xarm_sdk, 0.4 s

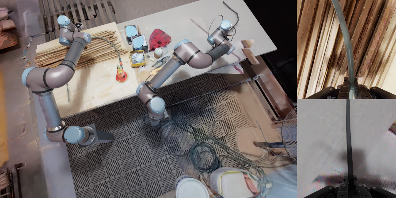R 438 -1142 41, 12 -41 -90, -89 -45 9, 11. L 808 98 113, 16 -12 -98, 93 35 11, 10. Camera -219 -160 1247, 27 -9 -96, -34 -94 0
right.set_servo_cartesian([437.6, -1141.6, 41.1, 174.1, -24.9, -60.7])
right.set_gripper_position(103)
left.set_servo_cartesian([808.2, 97.6, 113.1, 173.3, 9.6, 109.5])
left.set_gripper_position(101)

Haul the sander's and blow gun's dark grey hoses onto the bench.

right.set_servo_cartesian([445.1, -1146.5, 34.9, 174.6, -23.6, -60.3])
right.set_gripper_position(4)
left.set_servo_cartesian([814.2, 98.7, 104.3, 175.1, 6.2, 107.3])
left.set_gripper_position(0)
